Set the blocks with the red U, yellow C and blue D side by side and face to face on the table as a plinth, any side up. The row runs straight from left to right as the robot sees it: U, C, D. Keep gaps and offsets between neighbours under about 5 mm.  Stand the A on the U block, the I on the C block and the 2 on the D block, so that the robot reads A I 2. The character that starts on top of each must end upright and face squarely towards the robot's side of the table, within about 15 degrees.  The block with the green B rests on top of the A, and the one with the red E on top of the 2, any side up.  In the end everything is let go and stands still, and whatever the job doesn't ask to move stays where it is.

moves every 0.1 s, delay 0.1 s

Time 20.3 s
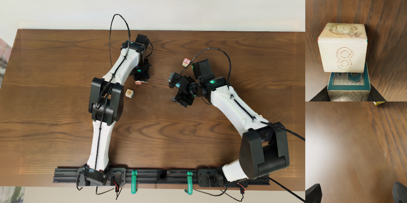C571 R520696326447582521539502592070 L489718355520598499499501600030

L499508498
L499508498
L500506499
L500502499
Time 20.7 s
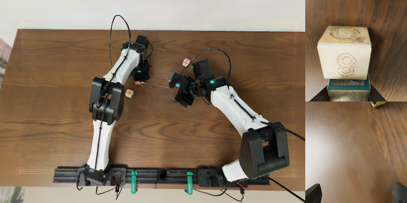C571 R520696326447582521539502592070 L489720354519598498499502600030

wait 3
L498500500
L497501500
L497500500
L498499501
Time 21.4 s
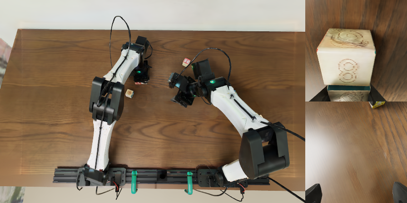C571 R520696326447582521539502592070 L488721354519598497499503600030

L499498501
L500498501
L500498501
L500498501
L500498501
L500498501
L500498501
L500498501
L500498501
L500498501
hold
L498498501
L497498501
L497498500
L499498500
